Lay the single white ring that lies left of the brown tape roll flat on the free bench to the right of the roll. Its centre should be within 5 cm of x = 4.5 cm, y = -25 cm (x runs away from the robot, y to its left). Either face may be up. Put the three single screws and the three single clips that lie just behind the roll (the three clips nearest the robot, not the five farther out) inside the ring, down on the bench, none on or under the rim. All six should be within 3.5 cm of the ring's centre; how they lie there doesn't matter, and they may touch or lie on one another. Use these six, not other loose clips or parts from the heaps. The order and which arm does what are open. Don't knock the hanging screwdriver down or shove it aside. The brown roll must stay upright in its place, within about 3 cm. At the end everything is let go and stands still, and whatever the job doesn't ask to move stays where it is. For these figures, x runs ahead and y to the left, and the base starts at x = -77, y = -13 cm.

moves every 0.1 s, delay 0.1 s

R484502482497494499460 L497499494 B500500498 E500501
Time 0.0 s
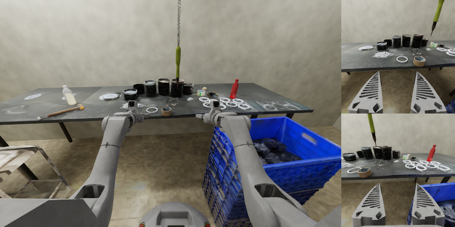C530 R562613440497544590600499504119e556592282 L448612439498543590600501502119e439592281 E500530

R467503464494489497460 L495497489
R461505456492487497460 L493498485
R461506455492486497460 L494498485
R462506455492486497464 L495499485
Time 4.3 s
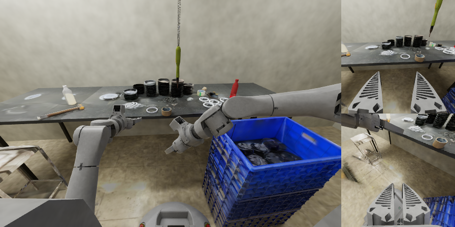C530 R498623366455580540567501574029e613535307 L438607416498543590600501502119e434597263 E500530

R496488508e496462509
R496489507e494463509
R496490507
R496491507
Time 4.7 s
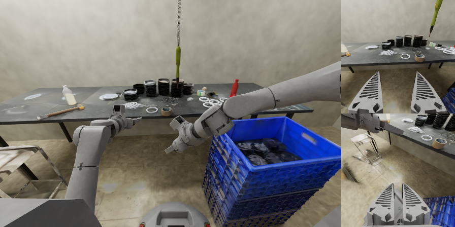C530 R497620367454579541567500575029e612524309 L438607416498543590600501502119e434597263 E500530

R499498502
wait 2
B505501499
B509503499
B514504500
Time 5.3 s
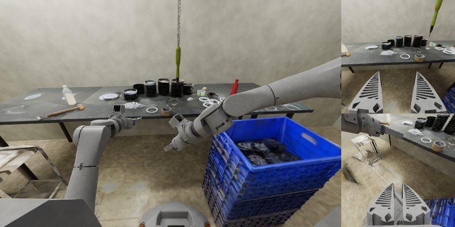C530 R497620368454579541566500575029e611522311 L438607417498543590600501502119e434597264 E500530

B518506500
B520507500
B520507500
B521507500
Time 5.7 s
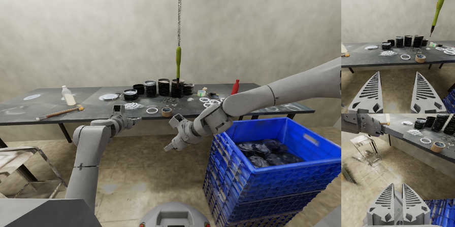C530 R496619371454579541566500575029e610521313 L436606419498543590600501502119e433596266 E500530

B521507500
B521508500
B521508500
B521508500
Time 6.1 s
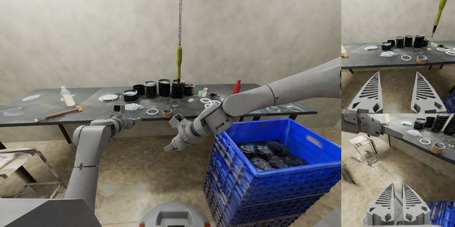C529 R495618371454579541567500575029e610520313 L436605419498543590600501501119e432595266 E500530

B521508500
B520508500
B520508500
B520508500
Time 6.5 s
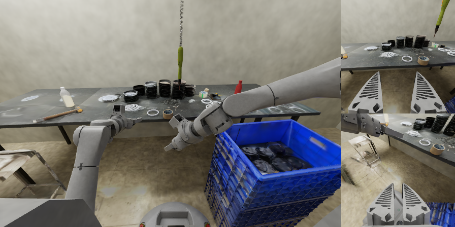C530 R492621367454579542568500574029e606523307 L434608416500543590600501500119e427598264 E500530

B521508500
B521508500
B521507500
B521507500
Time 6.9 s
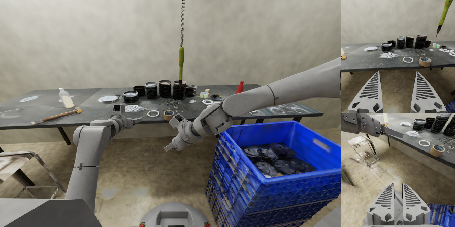C530 R498619372454579541567500574029e612522313 L439606421499543590600501501119e434597268 E500530

B521507499
B521508499
B521508500
B521508500
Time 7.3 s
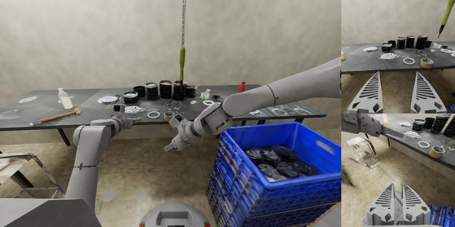C530 R497620372454579542567500574029e611522313 L439607421499543590600501500119e433598268 E500530

B521508500
B521508500
B521508500
B521508500
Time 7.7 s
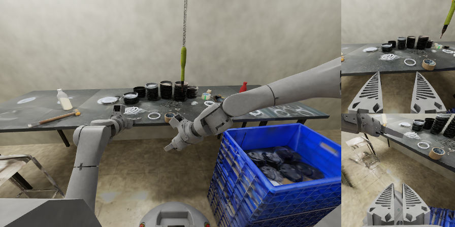C530 R493620372455579542568500573029e606523312 L435607422500543590600501500119e428598269 E500530

B521508499
B520507500
B520507500
B520507500
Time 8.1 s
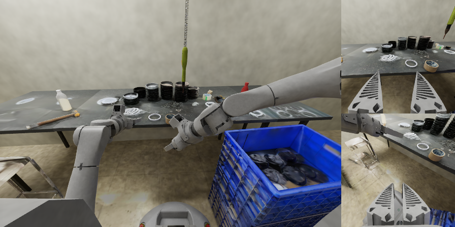C530 R494622370454579541567500574029e608524311 L436609419499543590600501501119e430599266 E500530

B521508500
B521508500
B521508500
B521508500
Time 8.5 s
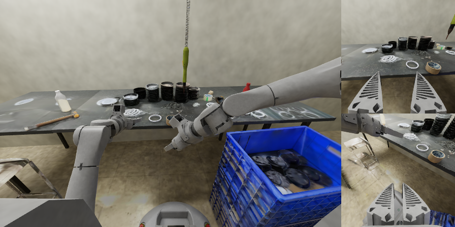C530 R495622371454579542567500574029e608524311 L436609420500543590600501500119e430599267 E500530

B521508500
B521508500
B521508500
B521508500
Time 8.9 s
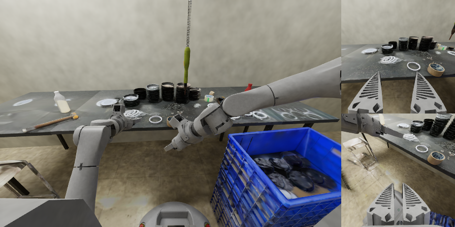C530 R494621371455579542568500573029e607523310 L436608421501543590600501499119e428598268 E500530

B521508499
B521507500
B520507500
B520507500
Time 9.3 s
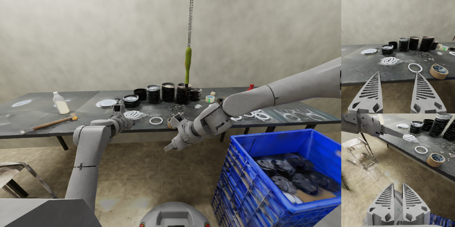C530 R497625368454579542567500574029e610528309 L438612418499543590600501500119e432603265 E500530

B520508500
B521508499
B521508500
B521508500
